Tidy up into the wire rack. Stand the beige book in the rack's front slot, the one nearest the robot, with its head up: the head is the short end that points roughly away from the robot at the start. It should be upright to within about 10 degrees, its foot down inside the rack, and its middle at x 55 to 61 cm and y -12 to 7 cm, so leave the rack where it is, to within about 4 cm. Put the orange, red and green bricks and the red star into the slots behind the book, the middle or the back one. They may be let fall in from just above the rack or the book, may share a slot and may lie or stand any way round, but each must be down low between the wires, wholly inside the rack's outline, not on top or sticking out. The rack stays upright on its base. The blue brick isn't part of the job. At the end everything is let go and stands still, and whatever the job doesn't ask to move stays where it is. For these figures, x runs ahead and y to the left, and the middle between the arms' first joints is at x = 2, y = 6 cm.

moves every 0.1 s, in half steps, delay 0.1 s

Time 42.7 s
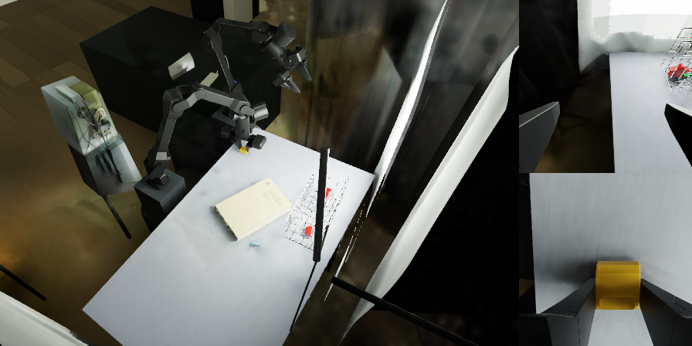C550 R483751501501600502591500458027 L543682518566563459446500416087

R499500498500500500474
R507484488500504500490
R516466477501508497490
R529452464501520488490
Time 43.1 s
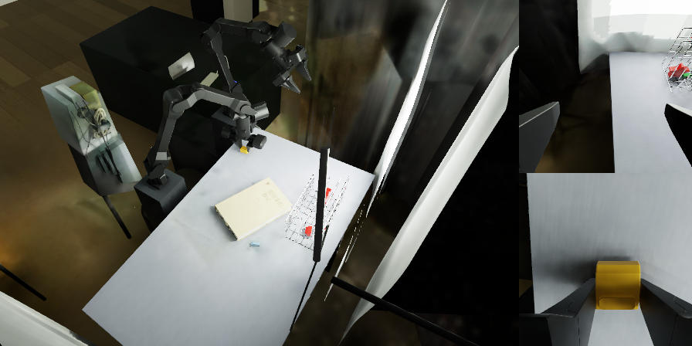C550 R484749500501600503590500457027 L543682518566563459446500416087

R538448453502528481490
R542450449503532479490
R542452445504532476490
R542454445504534476490
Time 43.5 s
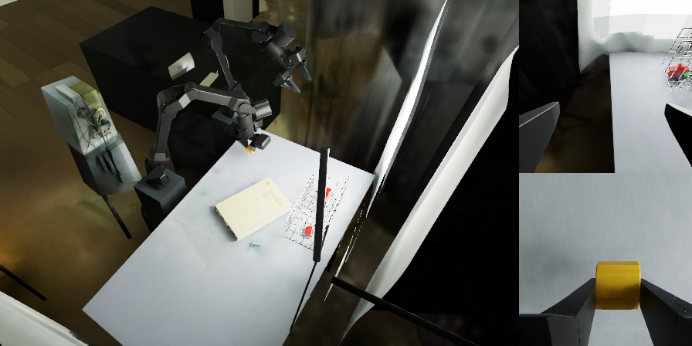C550 R491740491514599503580490441027 L543682518566563459446500416087

R542454445502534477490
R542454445502532477490
R543456446504532476490
R545456446504532476490
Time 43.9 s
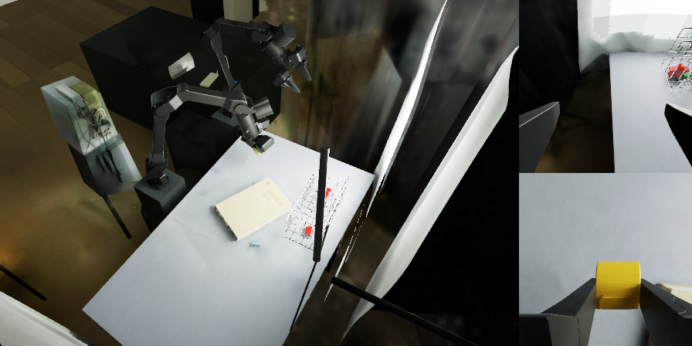C550 R500731480530595499563479425027 L543682518566563459446500416087

R542456445504532476490
R542454443506532475490
R543454442505532473490
R544454444505530473490
